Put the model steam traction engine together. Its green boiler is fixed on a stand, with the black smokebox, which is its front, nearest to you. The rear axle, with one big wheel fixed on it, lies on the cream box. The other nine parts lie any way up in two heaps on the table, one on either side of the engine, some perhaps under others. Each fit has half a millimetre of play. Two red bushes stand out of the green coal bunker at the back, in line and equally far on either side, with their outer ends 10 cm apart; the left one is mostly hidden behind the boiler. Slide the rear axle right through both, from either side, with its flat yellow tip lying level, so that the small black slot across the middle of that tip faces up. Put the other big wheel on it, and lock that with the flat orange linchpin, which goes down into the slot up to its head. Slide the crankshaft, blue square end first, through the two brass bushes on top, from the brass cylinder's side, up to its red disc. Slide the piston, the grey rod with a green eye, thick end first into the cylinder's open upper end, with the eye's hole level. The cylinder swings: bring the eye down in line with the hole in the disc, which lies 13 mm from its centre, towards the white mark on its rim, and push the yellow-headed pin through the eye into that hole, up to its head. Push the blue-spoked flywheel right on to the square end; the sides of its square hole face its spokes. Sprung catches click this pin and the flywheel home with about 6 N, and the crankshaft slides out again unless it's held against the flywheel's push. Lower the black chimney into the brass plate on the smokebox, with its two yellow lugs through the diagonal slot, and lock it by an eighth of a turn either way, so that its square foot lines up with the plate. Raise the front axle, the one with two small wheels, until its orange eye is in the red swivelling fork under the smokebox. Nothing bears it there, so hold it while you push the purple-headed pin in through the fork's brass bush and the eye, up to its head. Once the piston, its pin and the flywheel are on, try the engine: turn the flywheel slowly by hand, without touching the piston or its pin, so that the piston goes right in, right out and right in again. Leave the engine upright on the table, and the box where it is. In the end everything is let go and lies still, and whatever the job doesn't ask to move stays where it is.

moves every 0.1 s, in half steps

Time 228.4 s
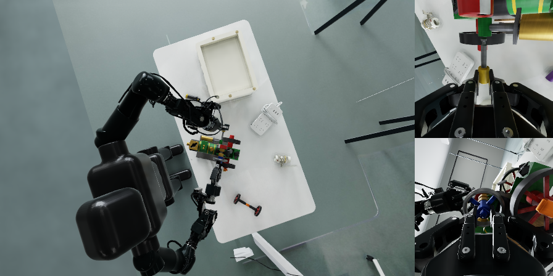C588 R516804234523499597525597495024e472778122 L521804274550586489584449483016e449708305

L498500493
L498500493
L498500493
L498500493
L499500491
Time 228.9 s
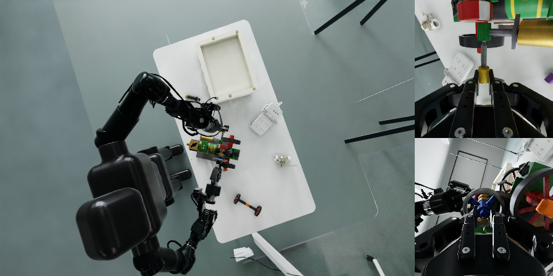C588 R516804234523499597525597495024e472778122 L521804272549586489584449483017e449708305

L499500491
L497500491
L497498489
L497498489
L498500493
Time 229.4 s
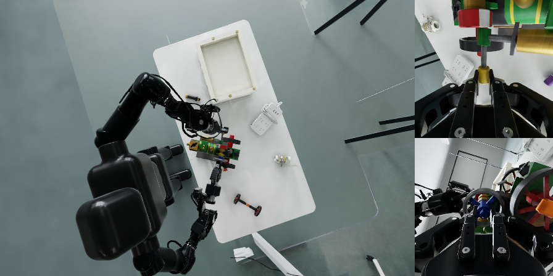C588 R516804234523499597525597495024e472778122 L521804270549586489584449483017e449708304

L498500493
L498500493
L499500491
L497500489
L498498487
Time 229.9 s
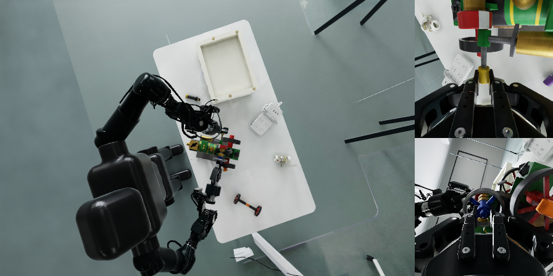C588 R516804234523499597525597495024e472778122 L520804270550586490585449483017e450708304

L498498487
L498498487
L498498487
L498498487
L498498487
L498500487
L498500487
L498498487
L500500500500500500490
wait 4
L500500500497502501490
L500506500486502504490
L501512498475500506490
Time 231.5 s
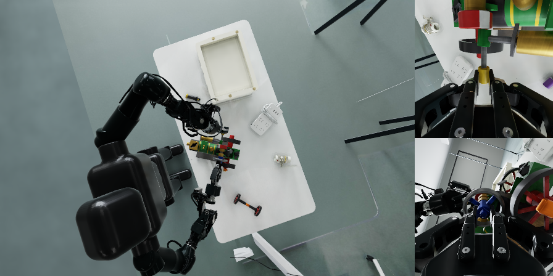C588 R516804234523499597525597495024e472778122 L521805270548586484585450485017e449708305

L500510500480500504490
L500504500489500503490
L500496500507500498490
L499488502523500495490
L499488497523502495490
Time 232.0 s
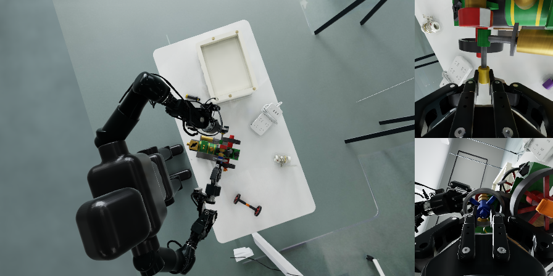C588 R516804234523499597525597495024e472778122 L521805270549586487585450485017e449708305

L499488497521502494490
L500488500525500494490
L499492496518502498490
L499498496506502500490
L499506504489500503490
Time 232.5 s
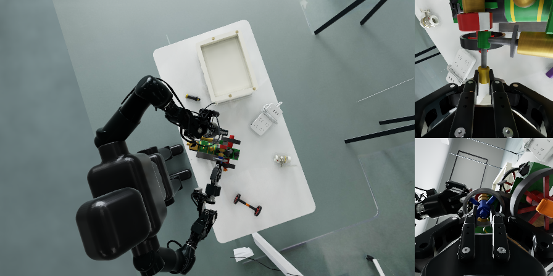C588 R516804234523499597525597495024e472778122 L521803270551586497583449478017e452706301

L499512502475500506490
L501510511484498505490
L499504508
L498502499
L497500497
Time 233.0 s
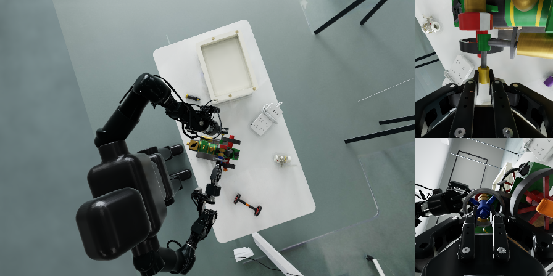C588 R516804234523499597525597495024e472778122 L521804270549586489585449483017e450708304

L497500495
L498500493
L499500496
hold
hold
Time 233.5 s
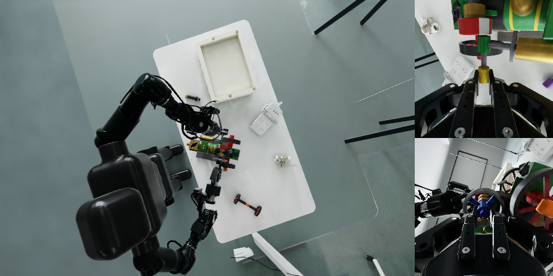C588 R516804234523499597525597495024e472778122 L520804269549586489585450483017e450708304

hold
hold
L502498501
L502496501
L504496501501498498490
L504496501
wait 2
